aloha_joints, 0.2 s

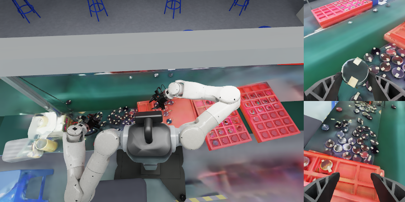R joints 28 -36 -44 -119 54 5 36, 307 -30 219, -9 67 -74, 94 29 15, 51. L joints 158 -61 -149 -131 -29 19 -48, 252 364 196, 71 -34 -62, -52 -84 -13, 38. Camera -195 0 1253, 46 -3 -89, -6 -100 0
[2.749, -1.068, -2.598, -2.280, -0.506, 0.324, -0.838, 0.46, 0.488, -0.629, -0.770, -2.083, 0.946, 0.079, 0.628, 0.62]

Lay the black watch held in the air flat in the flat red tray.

[2.704, -0.937, -2.636, -2.323, -0.537, 0.362, -0.878, 0.00, 0.503, -0.759, -0.671, -2.039, 1.041, 0.144, 0.587, 0.63]
